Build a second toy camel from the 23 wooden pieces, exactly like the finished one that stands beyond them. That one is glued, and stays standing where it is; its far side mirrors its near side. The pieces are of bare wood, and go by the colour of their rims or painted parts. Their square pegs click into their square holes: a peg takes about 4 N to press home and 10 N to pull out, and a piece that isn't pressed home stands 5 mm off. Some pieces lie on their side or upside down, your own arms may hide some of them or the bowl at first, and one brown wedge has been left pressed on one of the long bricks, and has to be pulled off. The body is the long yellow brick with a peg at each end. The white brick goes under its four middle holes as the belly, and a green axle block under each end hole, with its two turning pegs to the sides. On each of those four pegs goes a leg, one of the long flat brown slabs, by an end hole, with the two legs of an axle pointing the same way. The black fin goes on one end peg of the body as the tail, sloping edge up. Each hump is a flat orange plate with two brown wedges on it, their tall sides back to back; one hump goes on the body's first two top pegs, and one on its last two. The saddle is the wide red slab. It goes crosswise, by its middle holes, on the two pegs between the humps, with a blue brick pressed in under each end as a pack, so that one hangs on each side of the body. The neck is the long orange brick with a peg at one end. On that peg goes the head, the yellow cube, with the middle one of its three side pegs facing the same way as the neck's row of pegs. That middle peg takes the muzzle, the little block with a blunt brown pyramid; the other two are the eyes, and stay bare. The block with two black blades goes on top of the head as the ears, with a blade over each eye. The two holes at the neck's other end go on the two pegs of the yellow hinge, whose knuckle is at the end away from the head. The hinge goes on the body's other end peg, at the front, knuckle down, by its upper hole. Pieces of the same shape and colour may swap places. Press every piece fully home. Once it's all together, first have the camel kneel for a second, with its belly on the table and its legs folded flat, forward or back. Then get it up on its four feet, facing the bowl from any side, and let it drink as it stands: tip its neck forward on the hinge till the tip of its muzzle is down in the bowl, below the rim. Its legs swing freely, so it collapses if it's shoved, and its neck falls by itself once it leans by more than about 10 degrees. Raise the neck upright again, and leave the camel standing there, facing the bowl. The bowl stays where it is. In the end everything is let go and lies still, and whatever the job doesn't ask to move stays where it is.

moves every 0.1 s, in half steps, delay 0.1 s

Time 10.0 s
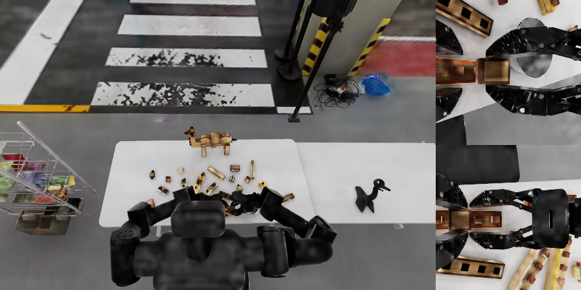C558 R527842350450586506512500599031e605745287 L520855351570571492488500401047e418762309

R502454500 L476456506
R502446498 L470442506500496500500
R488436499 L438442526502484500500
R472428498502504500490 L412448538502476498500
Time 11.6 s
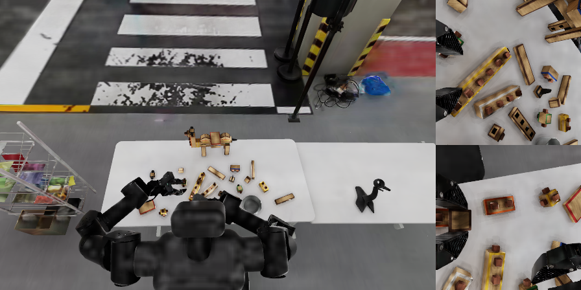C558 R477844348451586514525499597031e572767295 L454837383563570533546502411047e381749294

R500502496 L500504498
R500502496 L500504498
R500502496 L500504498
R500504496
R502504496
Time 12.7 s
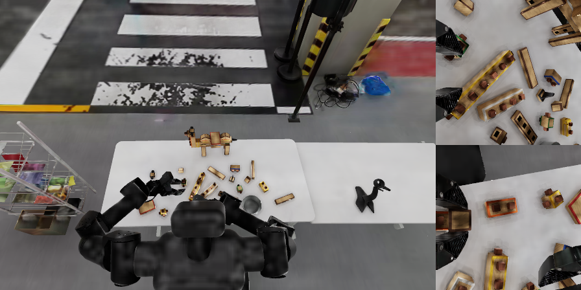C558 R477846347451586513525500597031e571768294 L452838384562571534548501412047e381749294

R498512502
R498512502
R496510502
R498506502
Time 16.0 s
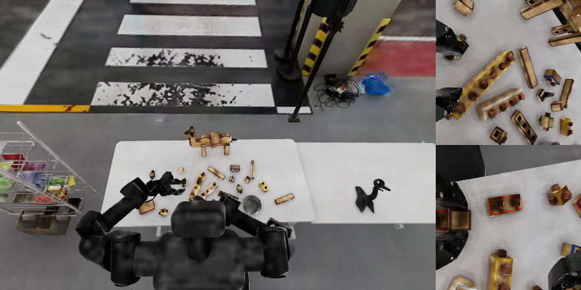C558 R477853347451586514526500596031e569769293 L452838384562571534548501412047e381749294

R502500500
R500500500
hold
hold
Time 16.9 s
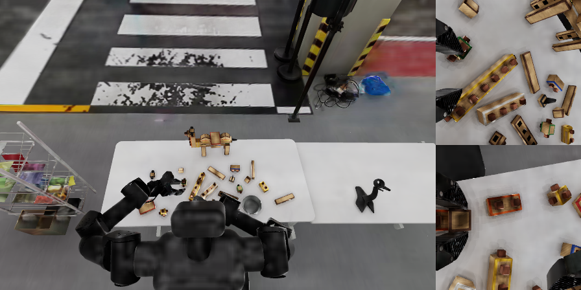C558 R477853347452586514526500596037e569769293 L452839384557573537554500416050e382750294

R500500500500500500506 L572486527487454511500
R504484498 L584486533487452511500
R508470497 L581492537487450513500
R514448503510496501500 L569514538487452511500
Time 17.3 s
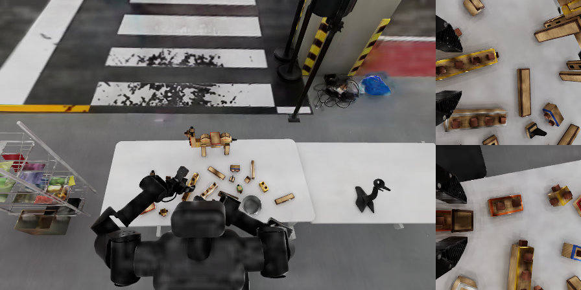C558 R478851347452587513526500596047e571768293 L465838389536582545580499440055e396758299

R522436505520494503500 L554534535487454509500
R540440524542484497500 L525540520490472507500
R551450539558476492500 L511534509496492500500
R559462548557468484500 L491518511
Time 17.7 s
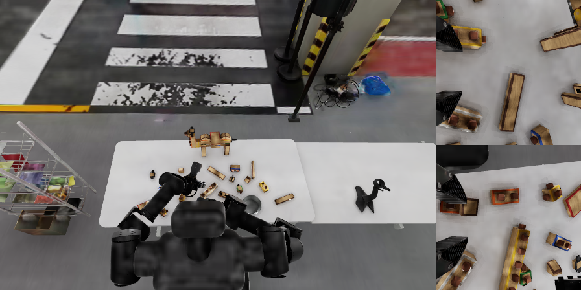C558 R484840352452583529519477596047e581764291 L476844395520586546592499461055e417765304

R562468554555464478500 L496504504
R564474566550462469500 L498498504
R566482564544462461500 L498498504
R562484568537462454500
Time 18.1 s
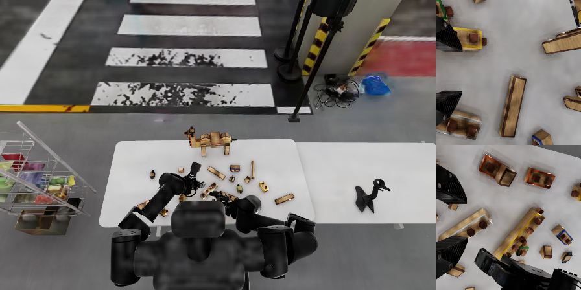C558 R497833364456576547487442581047e593754296 L475845395520586546592500461055e417765305

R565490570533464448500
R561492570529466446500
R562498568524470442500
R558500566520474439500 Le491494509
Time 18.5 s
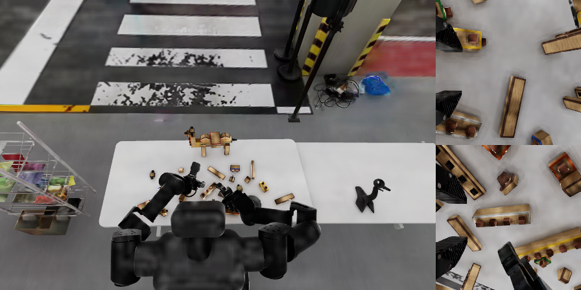C558 R511832378473579556446440558047e595747306 L475845395520586546592500461055e417765305

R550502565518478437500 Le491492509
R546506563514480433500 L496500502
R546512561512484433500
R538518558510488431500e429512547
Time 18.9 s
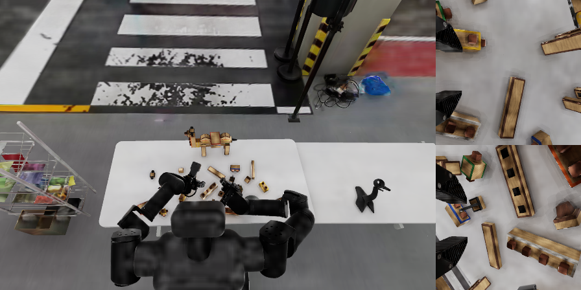C558 R522833390502578562415468542047e588744317 L475845396520586547592500461055e416764306

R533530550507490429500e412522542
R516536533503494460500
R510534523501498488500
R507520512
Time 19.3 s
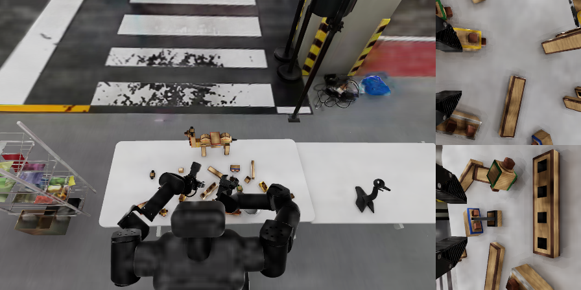C558 R527838399526570566407500537047e575747324 L475845395520586546592500461055e416764306

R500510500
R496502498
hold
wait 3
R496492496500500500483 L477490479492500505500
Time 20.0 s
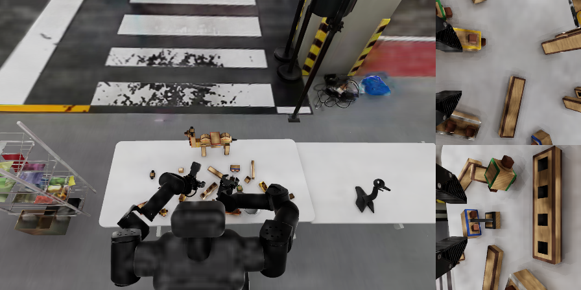C558 R528840400526570566407500537047e574747324 L475845396520586546592500461055e415764306

R494480492500500500483 L455480461484498507500
R496492500500498502486 L432468446483498509500
R503510512502498502494 L419464431480500507500
R507512510 L415488431479500509500
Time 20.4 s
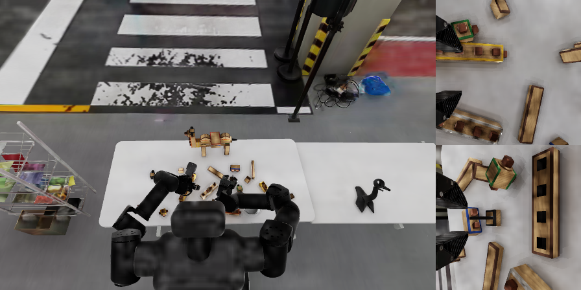C558 R527839399525571566407499536031e574747324 L464841386515592536592500462055e411763304

R504506502 L420512441477498512500
L460530465484500505500e476486508
L486534493e479484511
L498522502
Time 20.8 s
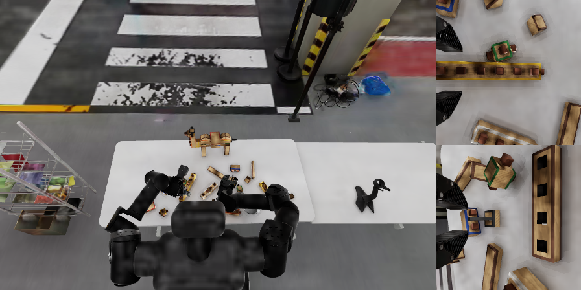C558 R528840400525570566407499536030e574748324 L452844377510596524593500462055e405762303

L502508500
L500500500
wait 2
R504518506 L502516502
R507530512 L502532504
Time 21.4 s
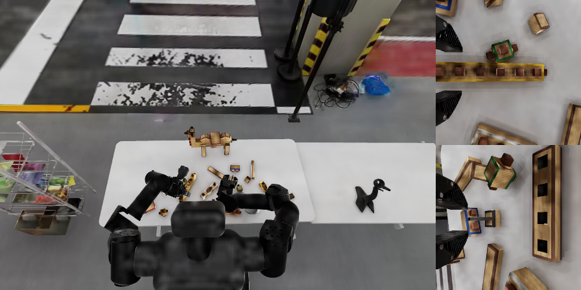C558 R528841400525570567407499536030e573748324 L452846377510597524592500462055e405761304

R505526508 L502530502
R503520508 L504524502
R501520508498500498500 L504520504
R502520506 L502520500
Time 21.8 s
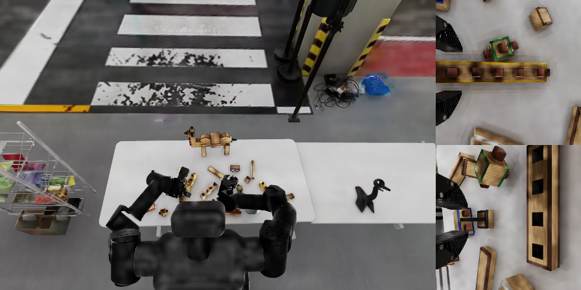C558 R529846402525570566407500536030e571750324 L453852378510597524592500462055e406761305

R500512506 L502514500
R502512504 L502512502
R500512504 L502514502
R498512504 L502514502
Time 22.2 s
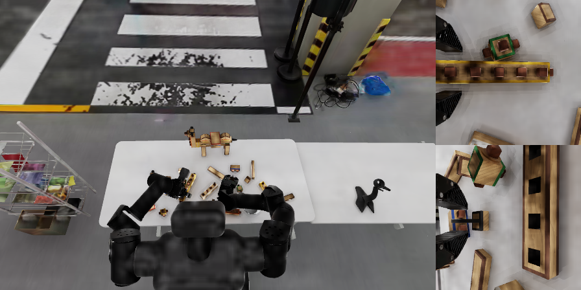C558 R530849403526570566407500536030e569751324 L453855378510597524592500462055e407761305

R498510504 L502512500
R500508504 L502510502
R500506500 L502506500
hold
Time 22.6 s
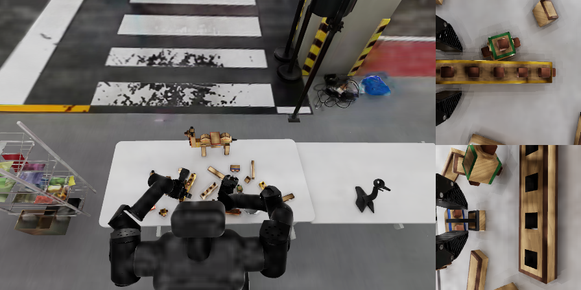C558 R530850404526570566407501536030e567752323 L453857378510597524592500462055e407761306

hold
hold
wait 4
R498500500500500500470 L500500500500498500461
R498500500500500500470 L500500500500498500461
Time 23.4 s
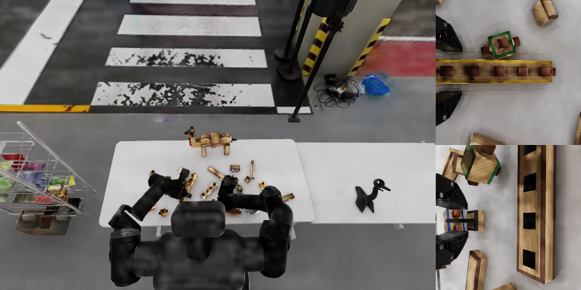C558 R530851404526570566407500536025e567752323 L453857378510597524592500462051e407761306

R500500500500500500480 L500500500500500500470
L500500500500500500486
L500500500500500500486
L500500500500500500486
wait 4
R500484500 L502486498
R500470500 L504472496
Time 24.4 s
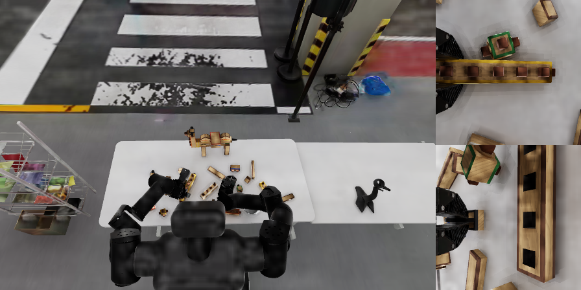C558 R530851404526571566407501536005e568751324 L453856378509597524593500462031e407761305

R494438498491510511496 L510454495506510494490
R488416493483520521496 L512446493511520489490
R473396492476530534496 L513454481519538483490
R464400476469536540496 L518466471525552476490
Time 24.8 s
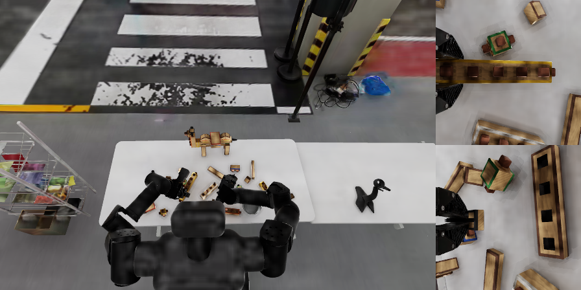C558 R530840400526580555412497547005e575746325 L455848377518594528588497453031e400759302

R456402473467538542496 L511476457525558476490
R454408469467538540496 L515480451525560476490
R454416467469538540496 L515484453525558476490
R452424465469540540496 L515488453522558475490
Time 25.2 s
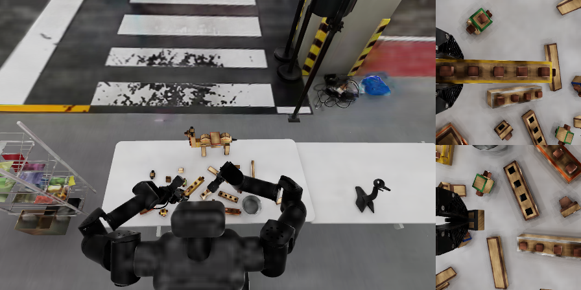C558 R522823392512596525431490572005e581740327 L458842371547582532561496421031e382750294

R447438459467540540496 L506494464519546479490
R443448458465540540496 L495502478515536485490
R435472460466536536496 L497502490508518494490
R426492465470534534496 L496504498
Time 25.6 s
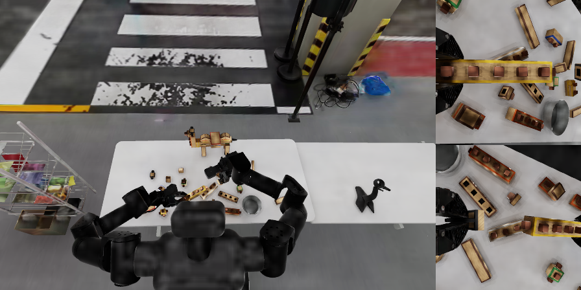C558 R513812384490600502454494589005e582740326 L460840365566571524533500406031e377746290

R442512474483520519496
R463518486496506504496
R479512491
R492504495
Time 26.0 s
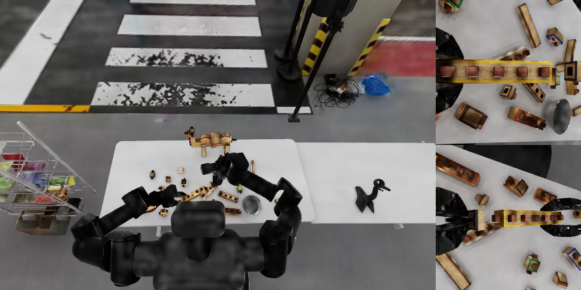C558 R501813378476597492468500595005e577745325 L460841364567571523532501405031e377746290

hold
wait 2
R494504498
R490508497
R488510495500498502496
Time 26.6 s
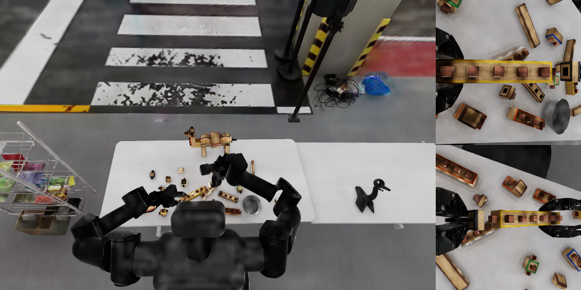C558 R500814378476597492468500595005e576745325 L460840364567571523532501405031e377746290

R490510495
R492510495
R492508497
R494508496
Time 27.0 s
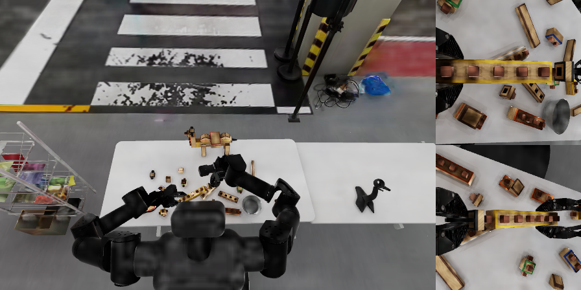C558 R498815377475596492468499595005e575746325 L460840364567571523532501405031e377746290

R496504496
R498502498
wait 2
R496502498
R496504496500498500495
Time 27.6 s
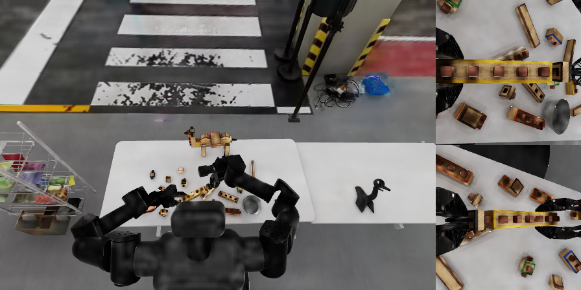C558 R498816377475596492468499595006e575747325 L460840364567571523532501405031e377746290

R496504496
R498504498
R496502498
R498502498
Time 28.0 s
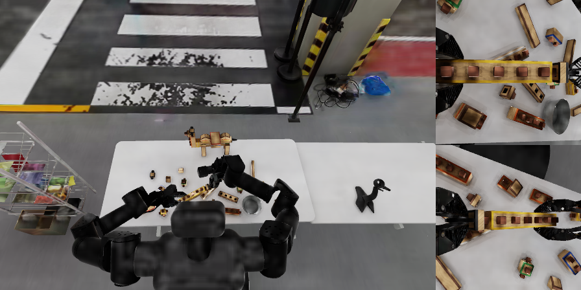C558 R497816377475596492467499594006e574747325 L460840364567571523532501405031e377746290

R496502498
R496504498
R496504498
R498504498
hold
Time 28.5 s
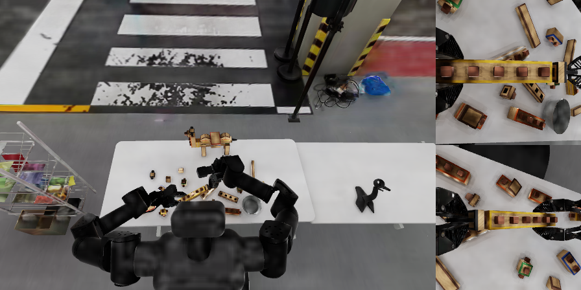C558 R496817376475596492467499594006e574747325 L460841364567571523532501405031e377746290

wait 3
R496504498
R494506498498500502495
R492508497
R492506497
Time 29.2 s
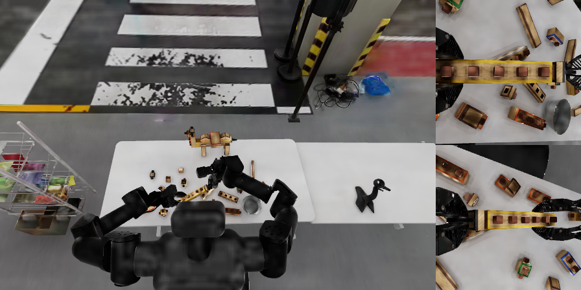C558 R496818376475596491467500594006e573748325 L459841364566571523533501405031e377746290

R488504497
R488506495498498502495 L502496502
R488506495 L504496502
R488506495 L504498502
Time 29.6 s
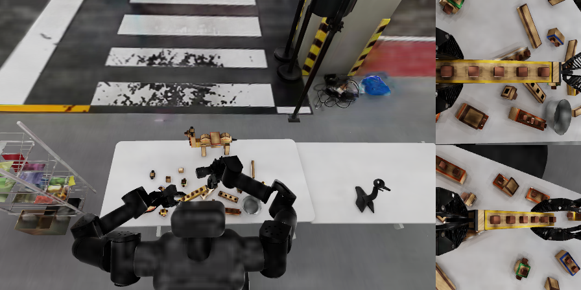C558 R494819376474596491467500594006e572748325 L459841364566571524533501406031e377746290

R484504493 L504498502
R483504491498496502496 L506496500
R481504489 L506494500
R479506489 L508494501
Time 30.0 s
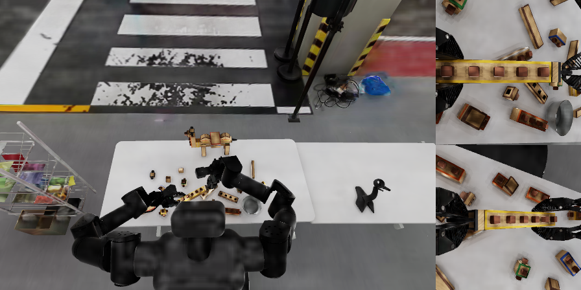C558 R494820376474596491467500594005e571748325 L458842364566572523533501406031e377746290

R481504489 L510494501
R485502489 L512492501
R495494492 L514490501
R506486494500498500496 L514490501
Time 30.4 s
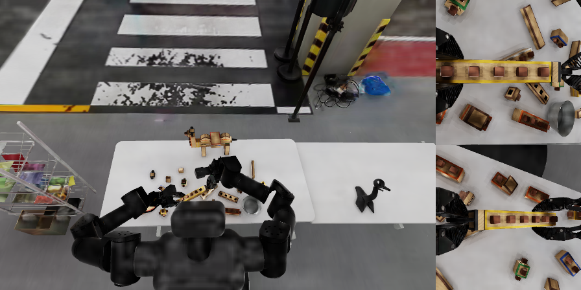C558 R493820376474596491467500594005e571749325 L458842364565572523533501406031e376746290

R508484495502500500496 L514492501
R504486498 L506494502
R498492498
R496496498
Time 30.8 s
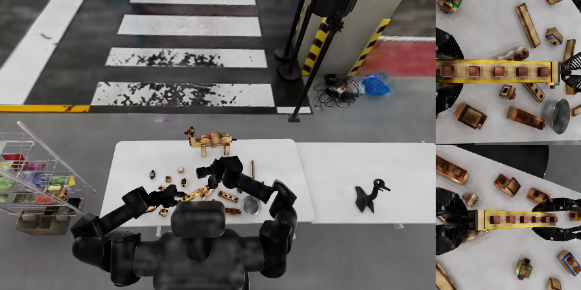C558 R495819376475596491467500595005e572748325 L460840364567571523532501405031e377746290

R494496498
R494496498
R494496498
R494496498
R496496498
R496496498
R496498498
R496498498
R496498498
R496498498
R498498498
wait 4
R500500500500500498517
R500500500500500498517
R502502500500500498514
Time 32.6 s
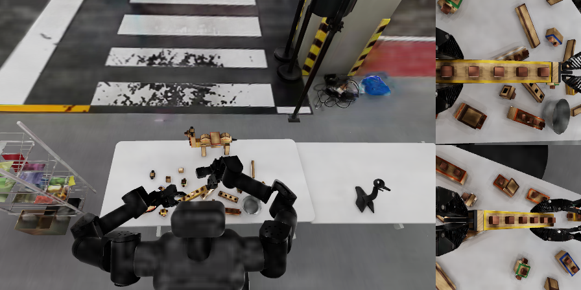C558 R494818375474596491466500594011e572748325 L460840365567571523532501405031e377746290

R508504507502504498506
R508502507
R506502504
R504502502
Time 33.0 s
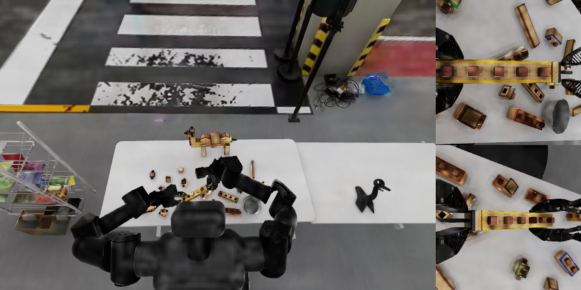C558 R494818376475596491467500594021e572748325 L460840365567571524532501405031e377746290

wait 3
R502490500
R504478500
R504460504
R505450508
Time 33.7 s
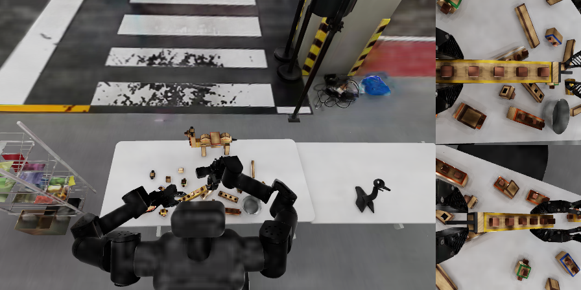C558 R495816375475596491467501595021e573747325 L460840365567571524532501405031e377746290

R505440510502498502500 L492506501493488510490
R505434508 L486512501485476521490
R503456508 L484512503480466531490
R498482504 L478516505476458540490
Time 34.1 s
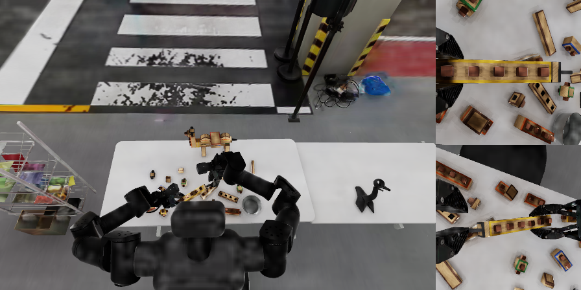C558 R497806376475596491467500594021e575744327 L456844364554580525545498411031e378746292

L482520507474456540490
L483526509474456540490
Re506488506 L489532509485474523490
Re506486508 L499534508496492506490
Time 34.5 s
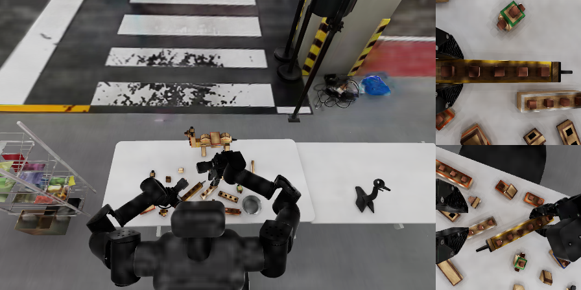C558 R496804376475596492467499594021e575743327 L451849364524595521569499427031e388753299

R502496506 L492524503
L502510494
hold
hold
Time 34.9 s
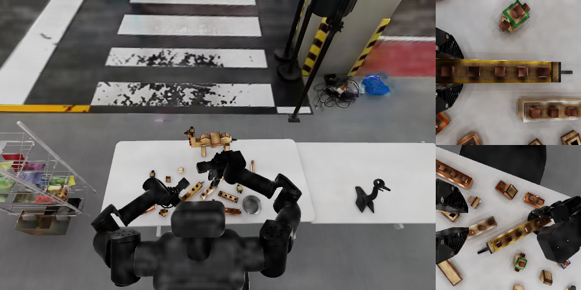C558 R497804376475596492467500594021e576742328 L451853365520596521571500430031e392755300

hold
hold
hold
hold
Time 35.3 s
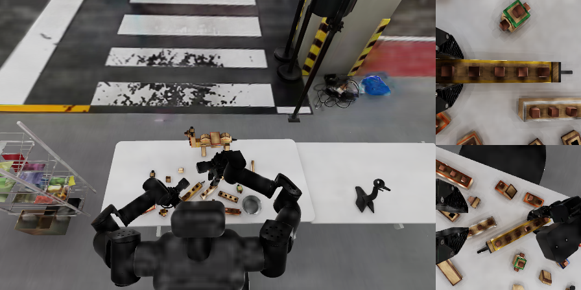C558 R496804376475596491466499594021e576742328 L451853365521596521571500430031e392755300

L500506500
L500512500
L500516498
L500514498
L500512498
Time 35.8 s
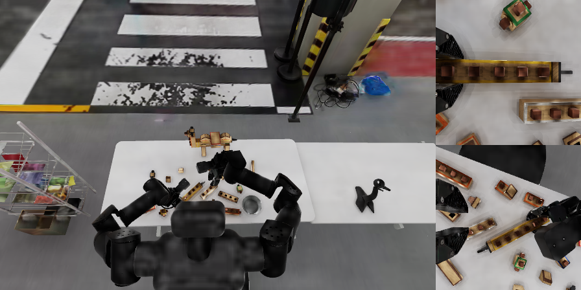C558 R496804377475596491467500594021e576742328 L451855365521596521571500430031e393756300

L500510498
L500508498
L500506498
L498504498
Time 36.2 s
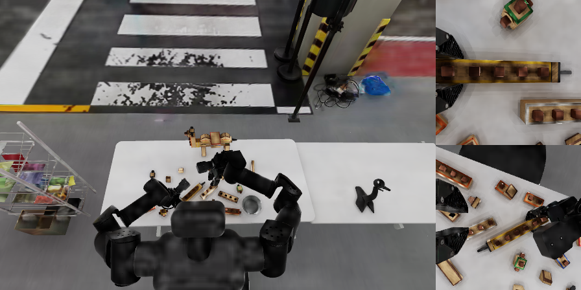C558 R496804377475596491467500594021e576742328 L451857365521596521571500430031e393756300

L498504498
L498504498
L498504498
L498504498
L498504498
L498504498
L498504498
L498504498
L498504498
L498504498
L498504498
L498504498500502502517
L498504498500502502517
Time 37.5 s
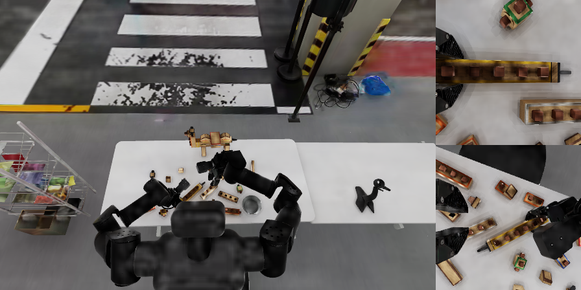C558 R496804377475596491467500594021e576742328 L451857365521596521571500430032e393756300

L498502498498500500514
L500498502500500500506
L500498502
hold
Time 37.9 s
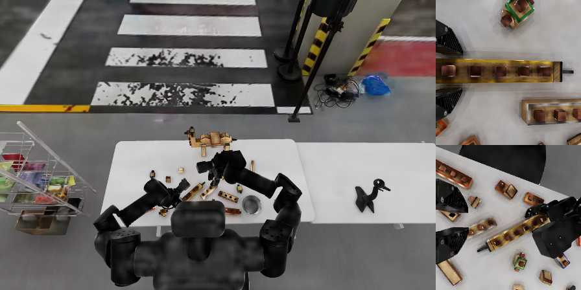C558 R496804377475596491467500594021e576742328 L451857365520596520571500430046e393756300

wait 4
L498486498
L496470496
L488448495498502502500
L482432493
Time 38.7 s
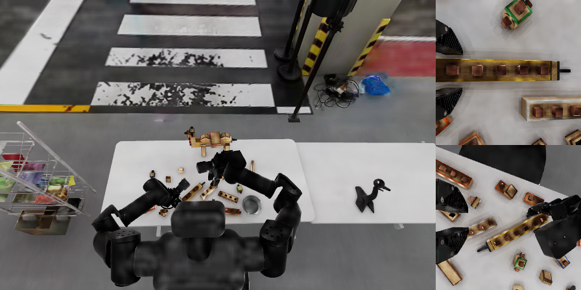C558 R496804377475596491467500594021e576742328 L451853364520596520570500429047e391754300

L444428498496512506500
L404434496493520512500
L376452498491522519500
L377466496491522517500
